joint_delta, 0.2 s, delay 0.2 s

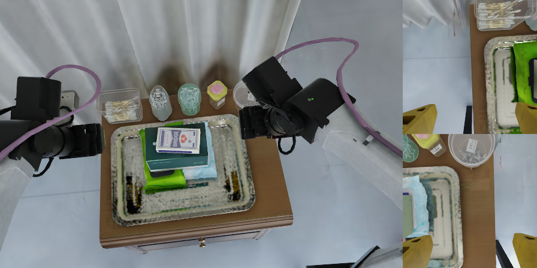R joints 34 95 86 -62 11 30, 326 -128 185, 38 2 -93, 4 -100 -1, 76. L joints -6 80 73 -60 -3 -8, 314 282 190, 39 0 -92, 3 -100 1, 75. Camera 16 26 847, 41 -1 -91, -7 -100 -2

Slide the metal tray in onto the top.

R504494512489511499501 L501488500499494496501
